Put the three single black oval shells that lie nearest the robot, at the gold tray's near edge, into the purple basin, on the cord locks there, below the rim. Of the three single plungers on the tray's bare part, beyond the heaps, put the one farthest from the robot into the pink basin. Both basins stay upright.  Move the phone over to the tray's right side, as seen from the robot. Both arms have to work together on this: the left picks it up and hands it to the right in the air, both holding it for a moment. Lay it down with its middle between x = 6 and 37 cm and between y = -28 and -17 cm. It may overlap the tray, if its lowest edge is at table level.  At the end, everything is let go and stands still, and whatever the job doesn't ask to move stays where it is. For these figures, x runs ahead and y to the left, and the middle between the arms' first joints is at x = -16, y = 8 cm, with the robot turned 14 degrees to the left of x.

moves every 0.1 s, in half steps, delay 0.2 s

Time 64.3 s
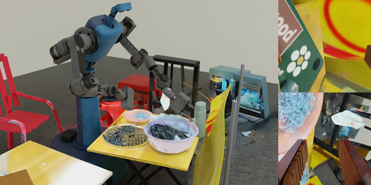C521 R495694716544554571503420559025 L592715718574552458545415474068

L501508498502506501500
L500508500
L499508502501504503500
L499508502
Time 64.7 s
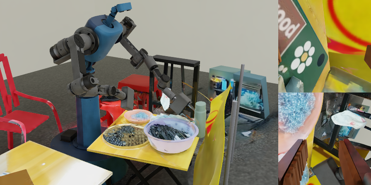C521 R495694716544554571503420559025 L592717717571553454545415471068

L501506503499502502500
L500502504
L500500506500498500500
L503502508501494498500
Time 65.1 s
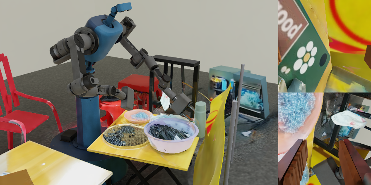C521 R495694716544554571503420559025 L592717717569554453545416470068

L502502505
L499500502500498500500
L500500506
L498502504500498500500
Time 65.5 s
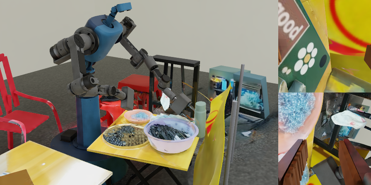C521 R495694716544554571503420559025 L592717718571554454545416471068

L500502504
L502502505500496500500
L500500504
L500500504500496500500
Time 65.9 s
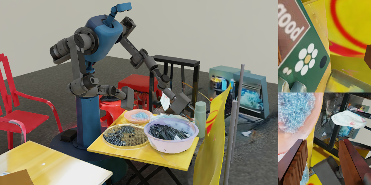C521 R495694716544554571503420559025 L592717719572554455546416472068

L500502506
L500502504
L501502507500498500500
L500502504
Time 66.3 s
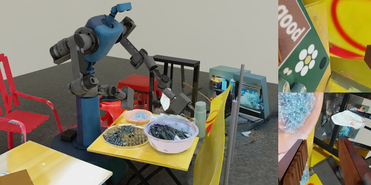C521 R495694716544554571503420559025 L592717719572554457546416473067

hold
hold
hold
hold
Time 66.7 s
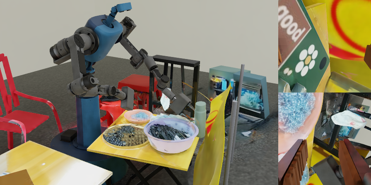C521 R495694716544554571503420559025 L592717720573553457546415474067

L501500509500494500500
L501500513500490500500
L500502517501490498500
L500502517501490498500
L500502517500490500500
L497500518500490500500
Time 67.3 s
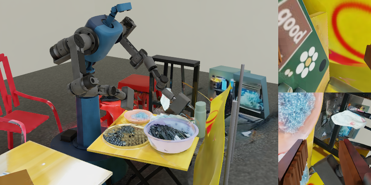C521 R495694716544554571503420559025 L592717722576553462547415477067

L499494513499490497500
L500488506500492496500
L494488509499490497500
L494492515499488497500
